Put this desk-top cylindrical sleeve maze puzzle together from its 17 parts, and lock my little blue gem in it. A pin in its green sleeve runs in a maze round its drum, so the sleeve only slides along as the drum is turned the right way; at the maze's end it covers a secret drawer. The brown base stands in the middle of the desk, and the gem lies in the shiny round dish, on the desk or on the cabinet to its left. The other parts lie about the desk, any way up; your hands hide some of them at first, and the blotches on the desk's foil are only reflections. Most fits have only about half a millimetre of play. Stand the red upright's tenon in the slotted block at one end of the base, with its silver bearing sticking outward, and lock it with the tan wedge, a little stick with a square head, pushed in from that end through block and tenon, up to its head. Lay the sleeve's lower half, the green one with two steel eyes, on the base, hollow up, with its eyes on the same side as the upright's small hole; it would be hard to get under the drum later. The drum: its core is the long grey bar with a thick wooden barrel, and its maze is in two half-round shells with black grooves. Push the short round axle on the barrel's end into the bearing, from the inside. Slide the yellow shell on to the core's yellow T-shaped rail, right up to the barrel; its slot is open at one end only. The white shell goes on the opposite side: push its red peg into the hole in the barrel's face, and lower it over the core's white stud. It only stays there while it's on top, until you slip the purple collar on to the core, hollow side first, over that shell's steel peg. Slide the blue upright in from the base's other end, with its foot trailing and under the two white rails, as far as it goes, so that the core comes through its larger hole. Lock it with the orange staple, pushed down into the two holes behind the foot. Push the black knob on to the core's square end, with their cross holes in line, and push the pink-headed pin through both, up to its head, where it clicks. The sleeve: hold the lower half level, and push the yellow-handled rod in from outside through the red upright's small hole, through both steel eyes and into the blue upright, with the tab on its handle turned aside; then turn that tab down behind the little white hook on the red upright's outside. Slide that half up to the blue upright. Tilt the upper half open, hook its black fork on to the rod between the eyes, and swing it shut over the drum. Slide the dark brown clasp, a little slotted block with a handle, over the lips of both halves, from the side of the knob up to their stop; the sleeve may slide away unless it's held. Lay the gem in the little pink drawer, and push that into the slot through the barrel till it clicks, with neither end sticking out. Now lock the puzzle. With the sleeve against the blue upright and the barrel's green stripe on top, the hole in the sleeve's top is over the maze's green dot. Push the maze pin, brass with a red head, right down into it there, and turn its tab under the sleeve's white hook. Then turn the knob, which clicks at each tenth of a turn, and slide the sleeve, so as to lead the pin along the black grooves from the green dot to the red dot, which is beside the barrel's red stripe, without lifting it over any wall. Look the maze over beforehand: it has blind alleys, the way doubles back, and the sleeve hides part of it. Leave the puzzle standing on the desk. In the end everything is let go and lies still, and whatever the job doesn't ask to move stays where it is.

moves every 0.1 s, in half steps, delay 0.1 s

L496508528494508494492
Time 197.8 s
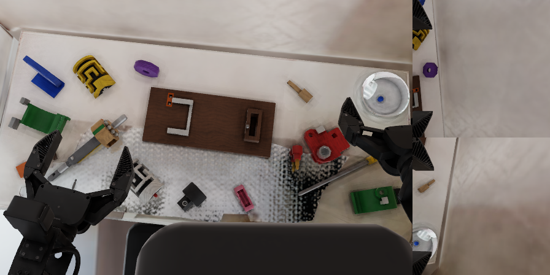C578 R570664305496560580600500505108e589646182 L456663290522528593597500477108e430610153

L492518556489518489492
L487506561493518491493e409552561
L491486565494518496500e404542571
L499482568492522497500
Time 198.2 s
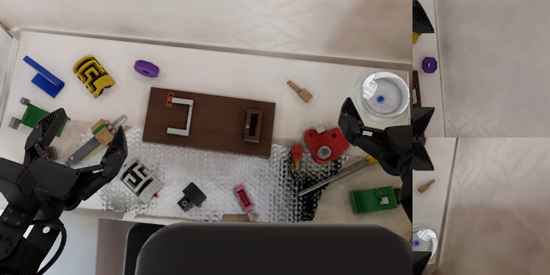C578 R570664305496560580600500505108e589646182 L455666298533534588594490468101e419618162

L500466576496522496500
L510446579494526498500
L518430582492530501500
L528402572498532506500
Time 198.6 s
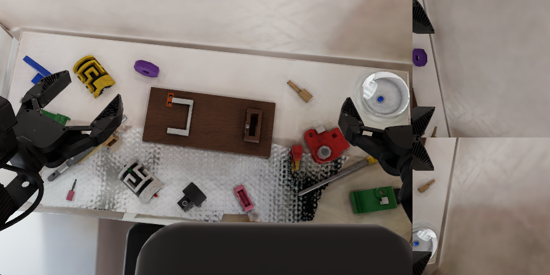C578 R570664305496560580600500505108e589646182 L457661311550539577586482453100e404627181

L531396559500530506500
L535392539499528510500
L536390525499528514500e430448645
L536386507501528518500e431416633
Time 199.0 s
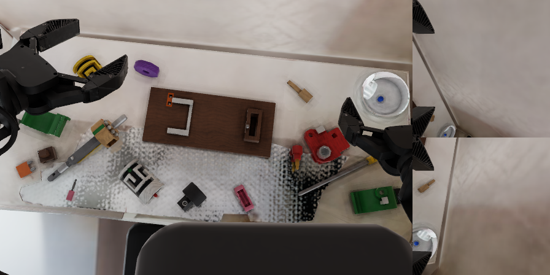C578 R570664305496560580600500505108e589646182 L466642319564545562575482436100e389626209

L531390494500526522500
L540406503508516523500
L549426516514508525500
L534464507509506515500
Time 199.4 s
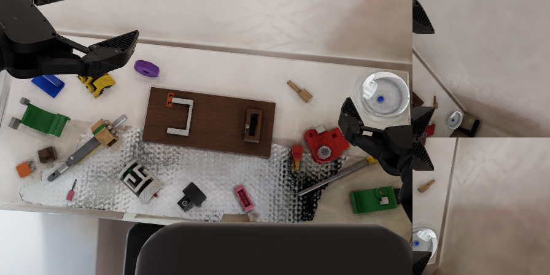C578 R570664305496560580600500505108e589646182 L474622319566553554566493425100e377606231

L506492502504502506500
hold
hold
hold
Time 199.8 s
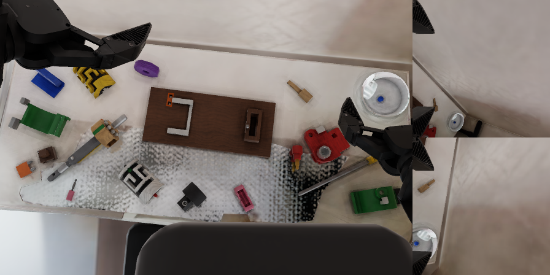C578 R570664305496560580600500505108e589646182 L477619320564555554565498424100e375591235

L530502506504502502500
L559502513508506503500
L567512509509508507500
L538520503504504506500
L543524495502506506500
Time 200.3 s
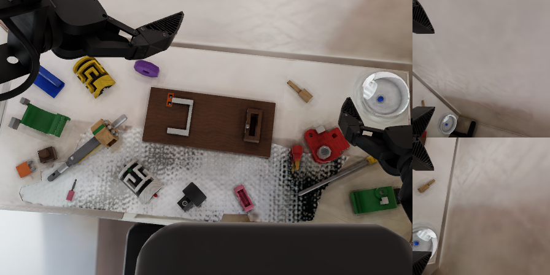C578 R570664305496560580600500505108e589646182 L487618323565552556563504422100e378568240

L560508501508510505500
L575512496509512507500
L575514492509512507500
L575514486509514509500
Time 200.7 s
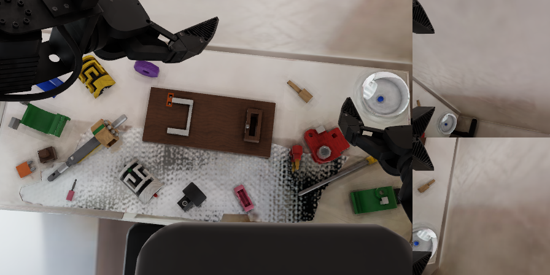C578 R570664305496560580600500505108e589646182 L501620323567550555558512419100e387553252

L575512486511514509500
L547506492508510505500
L545508488508510505500
L559508487511512509500
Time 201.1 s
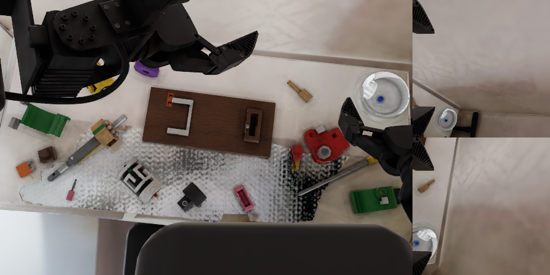C578 R570664305496560580600500505108e589646182 L511621322568550553552519416100e396547262

L574512478513516511500
L547508486507510507500
L544516481509512509500
L552522476515516513500
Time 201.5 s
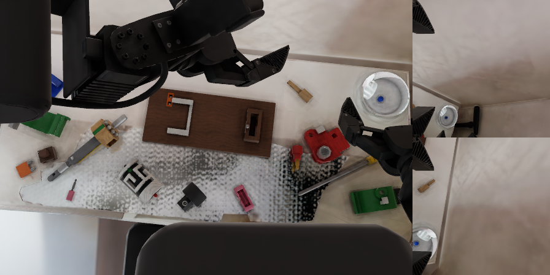C578 R570664305496560580600500505108e589646182 L522623319569551552543528414100e407543270

L555522470513516513500
L550530472515516513500
L551538470519520518500
L534532475511516515500
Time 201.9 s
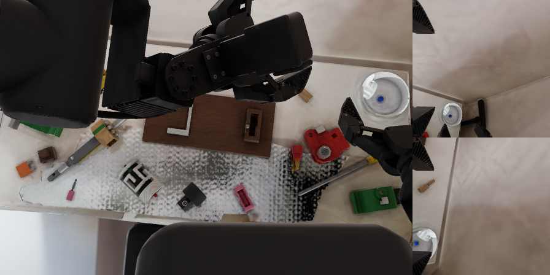C578 R570664305496560580600500505108e589646182 L531628314569552550530542414100e420541276

L528536478513514515500
L528548476518518522500
L517568469516520527500
L502570480516518527500
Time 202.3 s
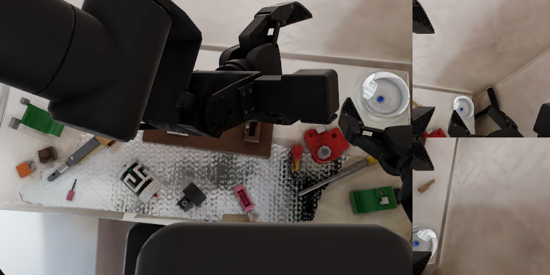C578 R570664305496560580600500505108e589646182 L537637309568556548513554417100e432540281

L497546490509512517500
L484544497505510516500e505522516
L470556502506510523500e501526518
L474554498504508520500
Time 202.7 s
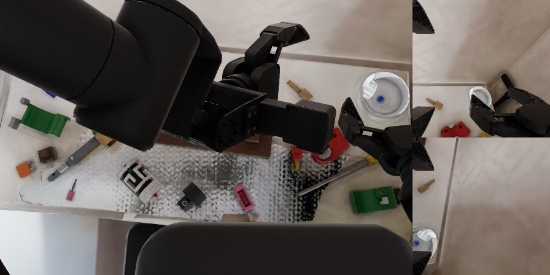C578 R570664305496560580600500505108e589646182 L534648308563563546497561421100e439541284

L470550500505508518500
L457554505504508522500e497522512
L451554506502506522500e491526515
L455548506501504518500
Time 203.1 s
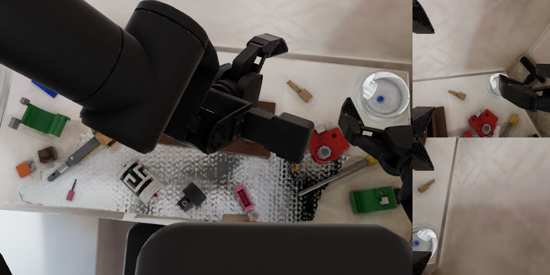C578 R570664305496560580600500505108e589646182 L526659308555570545483562424100e440545286

L447548510500504520500
L443550511500504522500
L465530507499502514500e481524511
L461524507497500512500e467526507
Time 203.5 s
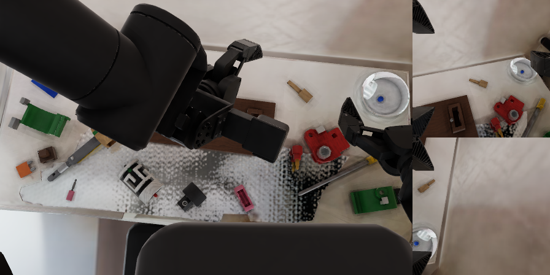C578 R570664305496560580600500505108e589646182 L516667310546577544473560425100e440547287

L451528506497500514500
L437534507497500518500
L460522503497500512500
L457518507497500510500e476512500
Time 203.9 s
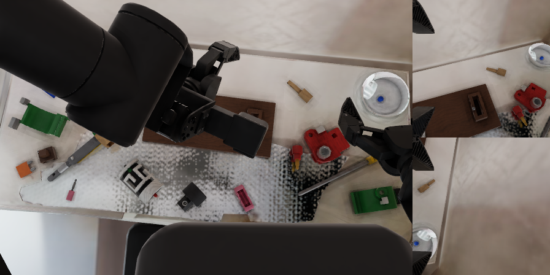C578 R570664305496560580600500505108e589646182 L506673312538582543467555423100e436550288

L445524508497500514500e472514500
L431534505495498518500
L460522501495500512500
L456516502495498510500
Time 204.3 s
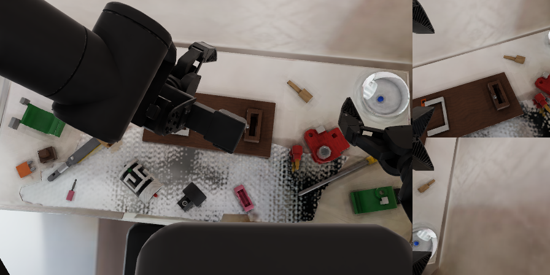C578 R570664305496560580600500505108e589646182 L496678313530586540462550422100e432551288

L443516505495496514500
L427522504495496518500
L457512505497498510500e482506499
L456512502495496510500e476506496
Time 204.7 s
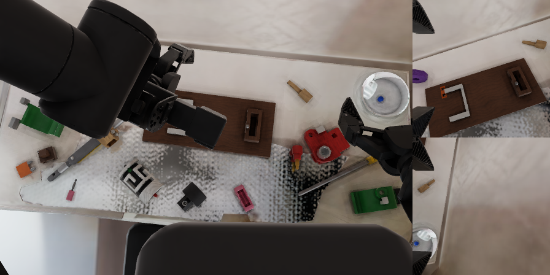C578 R570664305496560580600500505108e589646182 L484681313521590538460543419100e430550287

L444516496493496511500
L428520496493496515500
L424516496491494515500
L426514494491494513500
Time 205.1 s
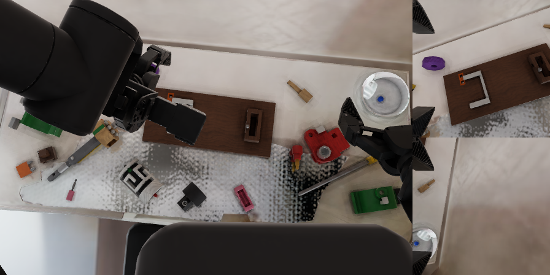C578 R570664305496560580600500505108e589646182 L472684312512593534458535416100e427550286

L426512494491494513500
L456508496493496509500
L456506494493496507500
L441508487491494511500
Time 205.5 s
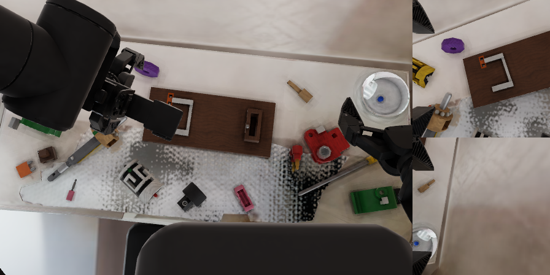C578 R570664305496560580600500505108e589646182 L460687311503596528459527413100e424549284

L425510484489492513500
L429508482489492513500e477498490
L427506480489492513500
L430506478489492513500
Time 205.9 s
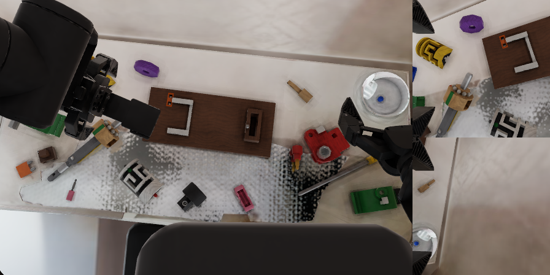C578 R570664305496560580600500505108e589646182 L445689306492598519462515409100e421548282

L457502489493494507500
L459500485492494505500
L446500474487492509500
L438502471487490511500
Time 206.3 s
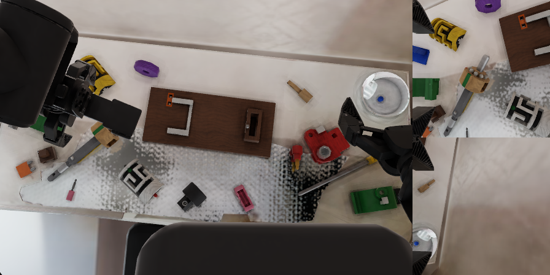C578 R570664305496560580600500505108e589646182 L434689301485598511466505406100e419547281

L461500483494494506500
L467500485494496506500
L469500483494496506500
L469500485494496506500e487500493
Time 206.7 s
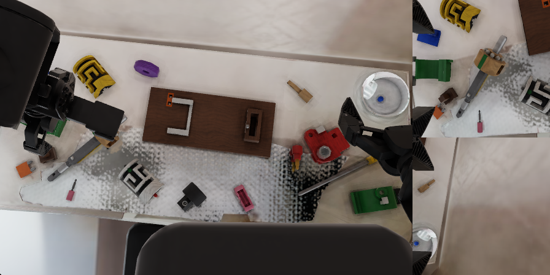C578 R570664305496560580600500505108e589646182 L427689298481598505470499405100e417547280

L475498488494498504500e487500493
L481500490496498502500
L485500493498498502500
L485500493498498504500
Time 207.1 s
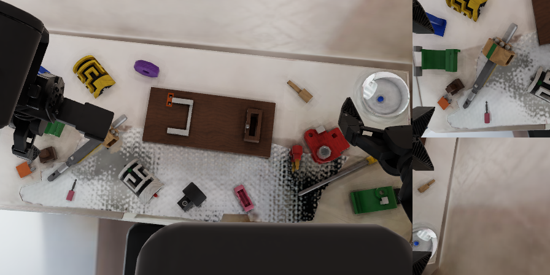C578 R570664305496560580600500505108e589646182 L423689295478598501472495404100e416547279

L487498493496498504500
L487500493
L486500495498498502500
L492500497
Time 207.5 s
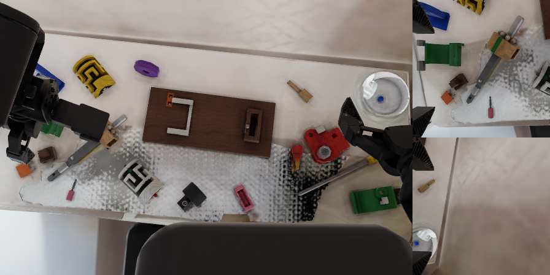C578 R570664305496560580600500505108e589646182 L420689294477597499473493404100e415547278

hold
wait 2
R480496522499502508492
R460492545499504516492
R451484562502504522494e469538586
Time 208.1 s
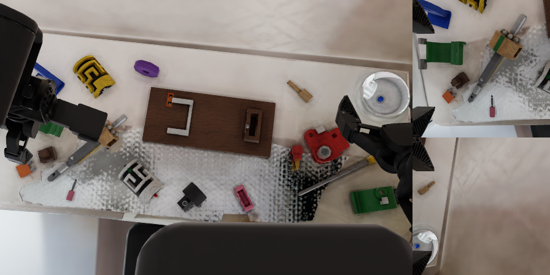C578 R568665307495561579600503504105e587649186 L419689293476597499474492404100e415547278

R449478560502502520500e485526581
R450480552499498516500
R444476552501496516500
R440474547501494514500e492508572
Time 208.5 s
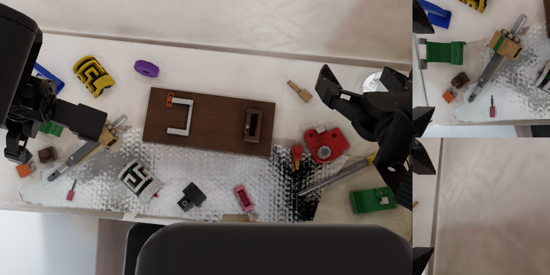C578 R558662318488560579599517503100e581655202 L419689293476597499474492404100e415547278

R435476539499490512500e511500567
R437478535497488510500
R433478529497486508500
R428478524498484506500e521488560
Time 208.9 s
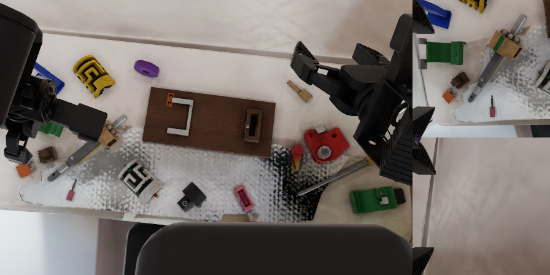C578 R544657325476560576596525510100e580655217 L419689293476597499474492404100e415547278

R428480520498484504500e536482557
R431488511496480498500
R425490504496478498500
R425490504496478498500e524478556
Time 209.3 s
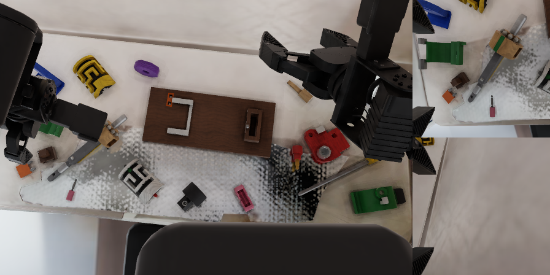C578 R531654327467562571594527520100e583653227 L419689293476597499474492404100e415547278

R424496496496478496500e532472555
R431504490497476490500
R431504486497476492500
R435506485497476490500e514470555
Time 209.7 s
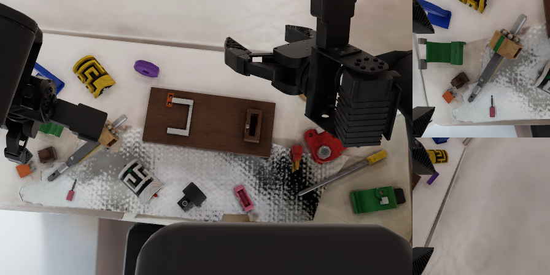C578 R516654326458565563591525534100e586649237 L419689293476597499474492404100e415547278

R432512478495474486500e517464560
R451512482497480486500
R451516480497478486500
R444524471497474482500
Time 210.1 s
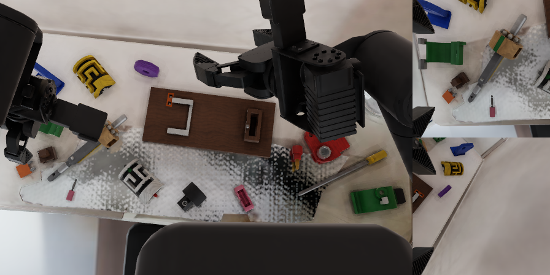C578 R504657322455571554586519547100e587644247 L419689293476597499474492404100e415547278

R460516479499480488500e509468541
R466520475499480486500e517462541
R474530474500478478500
R474522478499482486500
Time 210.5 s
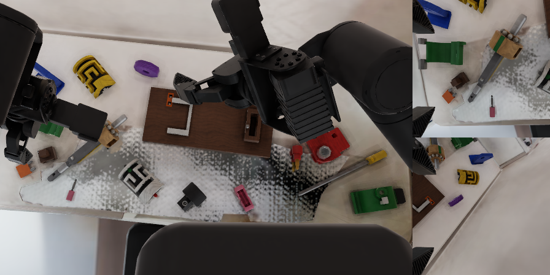C578 R496661316455576546579510560100e587638255 L419689293476597499474492404100e415547278

R481520482499484488500
R485526481499484484500e505464537
R482524478499484484500e507460539
R495516490501490488500
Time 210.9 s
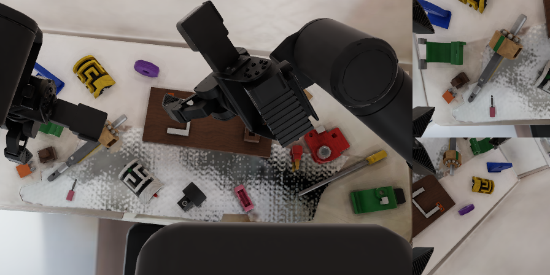C578 R491666312458581540572504569100e585634260 L419689293476597499474492404100e415547278

R498514494501492490500
R499516492501492490500
R497514490501492492500e504474520
R497512492501494492500e508472521
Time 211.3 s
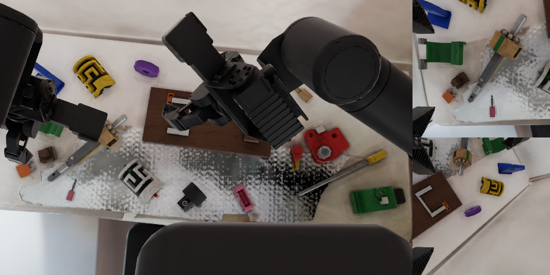C578 R490670309461584537568499574100e585630265 L419689293476597499474492404100e415547278

R502510496501494490500
R498512494501494492500
R498510494500494494500
R498508494500496496500e503482512
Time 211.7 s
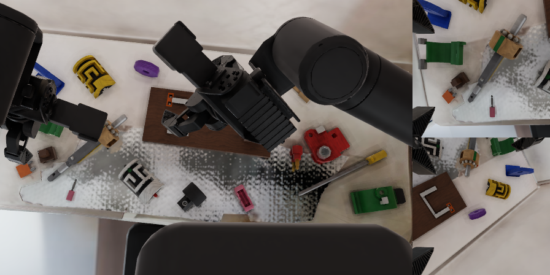C578 R490672308464586536565495576100e585627267 L419689293476597499474492404100e415547278

Re505482510
hold
hold
hold
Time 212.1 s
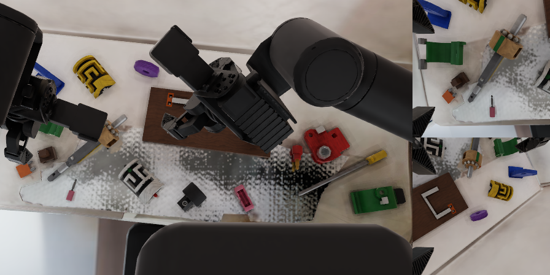C578 R490673307465586536564494577100e586624269 L419689293476597499474492404100e415547278

hold
Re511474513
Re522448524
R506498504e524434530
R506500504e520430530
R506500502e516430527
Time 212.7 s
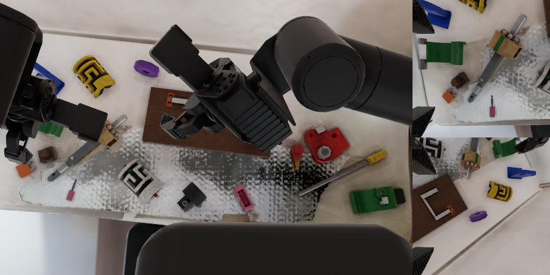C578 R490673307464586536564495576100e589616273 L419689293476597499474492404100e415547278

R506500502e510428525
R506498502e506426525
R506500502e500426522
R506500502e496426520
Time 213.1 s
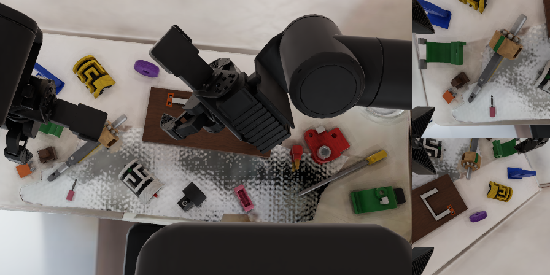C578 R490673307464586536564496576100e591601277 L419689293476597499474492404100e415547278

R506500502e491426517
R504498502e487426515
Re481426515
Re477426512
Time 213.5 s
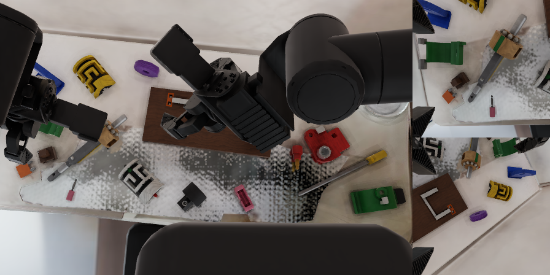C578 R490673307464586536564495576100e590587280 L419689293476597499474492404100e415547278

Re473428510
R504500502e477450506
R504500502
hold
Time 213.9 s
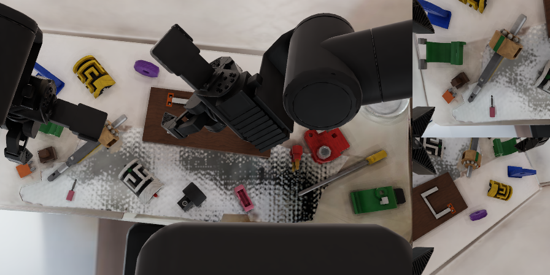C578 R490672308464586536564494576100e587576282 L419689293476597499474492404100e415547278

hold
R498502498
hold
R521506492496486494500
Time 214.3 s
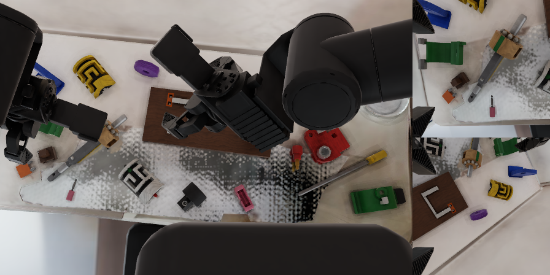C578 R490673308465586536564494577100e586575282 L419689293476597499474492404100e415547278

R543510483495474488500
R561508491495472486500
R559508489495470486500
R559508489495470486500
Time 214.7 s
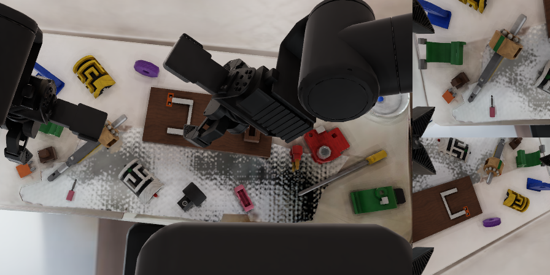C578 R498675304465590525548494587100e589570280 L419689293476597499474492404100e415547278

R559510487495470486500
R561510487495470486500
R559510485495470486500
R559510487495472486500
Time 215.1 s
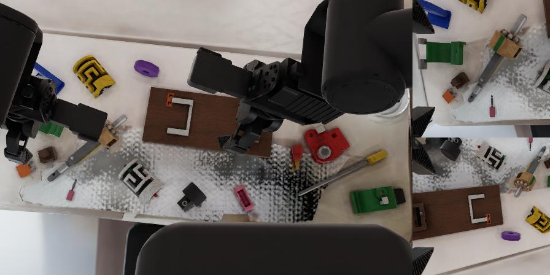C578 R511677299471595513523494597100e593565277 L419689293476597499474492404100e415547278

R559510485495472486500
R559510485495470486500
R559510485495470486500
R555510486495474488500
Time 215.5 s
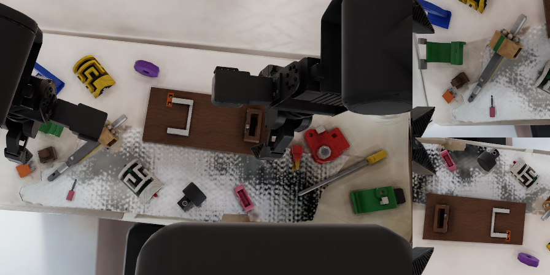C578 R521679296477597504503497600100e595562275 L419689293476597499474492404100e415547278

R547510488497478490500
R537508491497482492500
R521504494498490494500
R516502497500492496500
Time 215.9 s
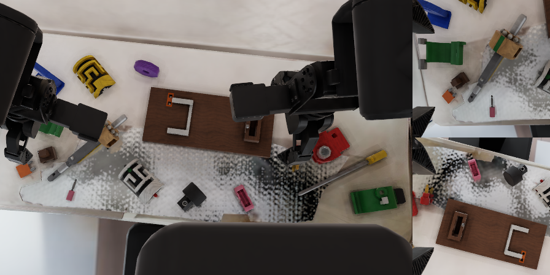C578 R529681294484599498488500599100e596560274 L419689293476597499474492404100e415547278

R518502495498490496500
R518504495498492496500
R516502497498494496500
R514502495498492496500
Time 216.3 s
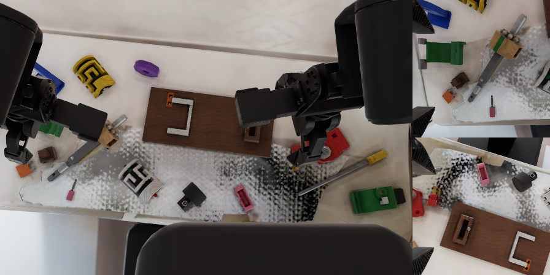C578 R533682293487599496482501598100e596558273 L419689293476597499474492404100e415547278

R514502499500492496500
R512504497498492498500
R510502497
R506500500
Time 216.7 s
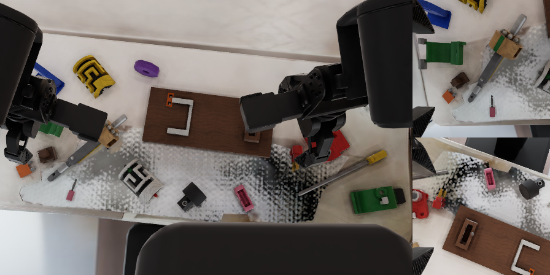C578 R535682292489599495476503597100e596558273 L419689293476597499474492404100e415547278

hold
hold
hold
R519514493505492490460
R539526487508484481460
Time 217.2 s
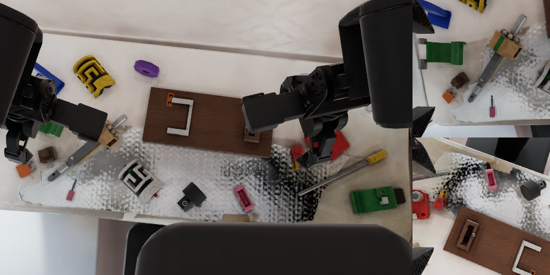C578 R536683292491599495475502597098e596557273 L419689293476597499474492404100e415547278

R548532478508480475460
R548532482508480475465
R527522484503488486479
R525520486503490488488
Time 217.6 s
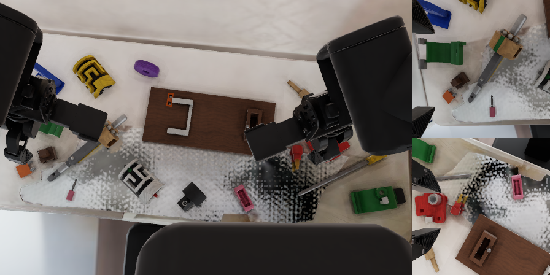C578 R545688289506600501464501593050e589557276 L419689293476597499474492404100e415547278

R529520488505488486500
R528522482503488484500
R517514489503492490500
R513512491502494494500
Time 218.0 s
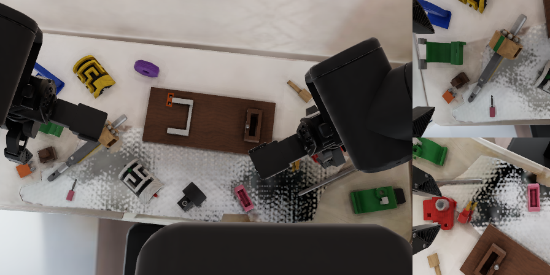C578 R550691287514599505458502591043e585558278 L419689293476597499474492404100e415547278

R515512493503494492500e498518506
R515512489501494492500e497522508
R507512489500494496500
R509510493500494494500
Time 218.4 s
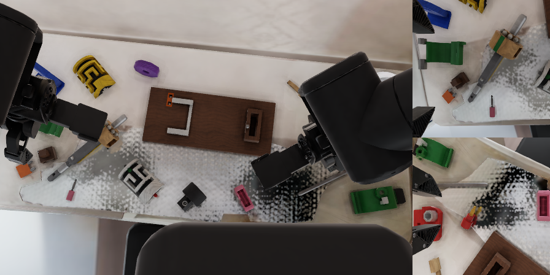C578 R553693286519598508454502589043e584561280 L419689293476597499474492404100e415547278

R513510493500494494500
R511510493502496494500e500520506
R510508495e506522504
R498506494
